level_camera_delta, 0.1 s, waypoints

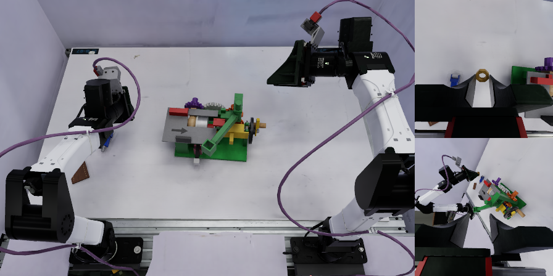R 156 635 518, -88 36 33, 48 75 46, 47. L -269 816 558, 7 59 80, 99 -13 0, 30. Camera 955, -2 88 48, 100 2 0

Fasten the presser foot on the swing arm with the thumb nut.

R494496502486505503505 L520460520512497499470
